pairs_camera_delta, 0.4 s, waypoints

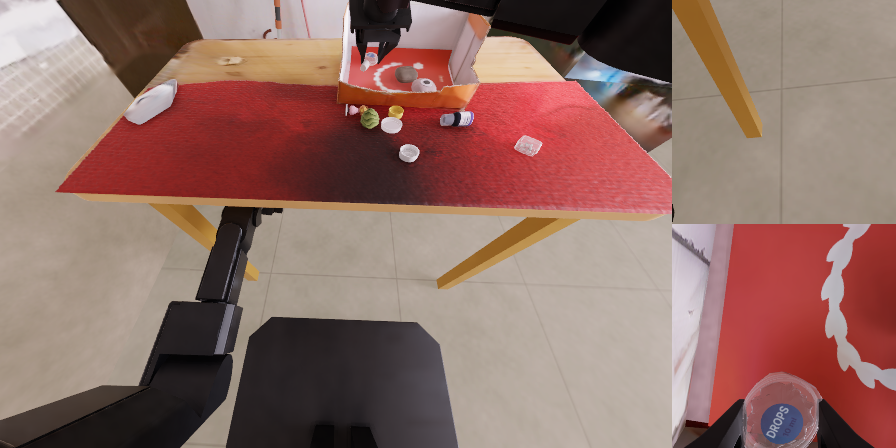R 73 -349 445, -2 13 99, 100 -5 2, 31. L -220 -101 634, -3 -50 87, 99 12 10, 99. Base. Camera 286, 0 -50 -86

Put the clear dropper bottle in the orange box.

R: position x=-2 y=+11 z=+30 rotation rx=-0.2 ry=+0.4 rz=+0.8 grip=-17 | base forward=+0 left=+0 turn_left=+0.0
